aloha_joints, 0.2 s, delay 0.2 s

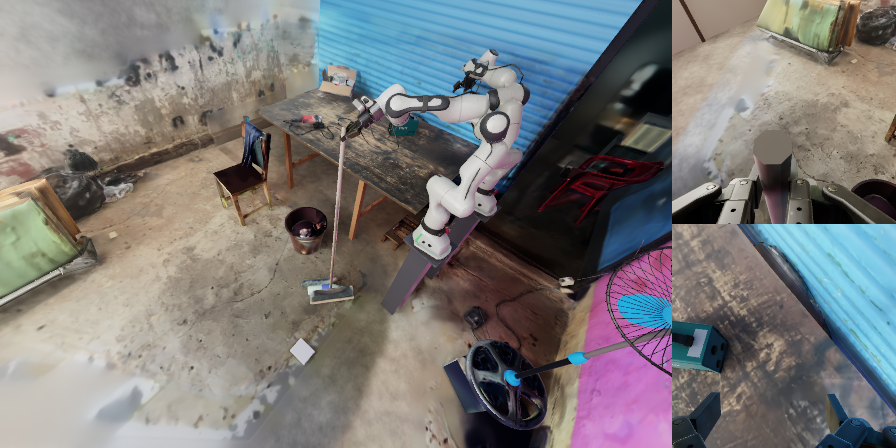R joints -16 25 -30 -79 24 127 -24, 629 -768 420, 42 -23 -88, -47 -88 1, 88. L joints 80 -35 -60 -129 13 143 -48, 545 500 460, 30 71 -64, 86 -49 -16, 23. Camera -281 1294 1109, 47 -46 -75, -64 -77 8
[1.389, -0.612, -1.041, -2.246, 0.220, 2.490, -0.843, 0.26, -0.283, 0.440, -0.531, -1.370, 0.411, 2.213, -0.411, 1.00]

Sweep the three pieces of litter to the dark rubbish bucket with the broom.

[1.664, -0.499, -1.334, -1.978, 0.249, 2.378, -0.991, 0.00, -0.283, 0.440, -0.531, -1.370, 0.411, 2.213, -0.411, 1.00]
